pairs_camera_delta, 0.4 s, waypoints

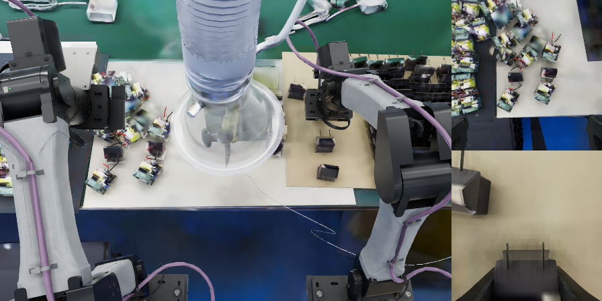R 230 -94 1006, 2 10 99, 100 3 -3, 40. L -227 -69 707, 0 -4 100, 100 1 0, 90. Camera 909, 0 -41 -91

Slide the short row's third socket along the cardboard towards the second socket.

R: position x=+7 y=+4 z=+0 rotation rx=+0.7 ry=-1.1 rz=-1.5 grip=-7 | L: position x=+0 y=+0 z=+0
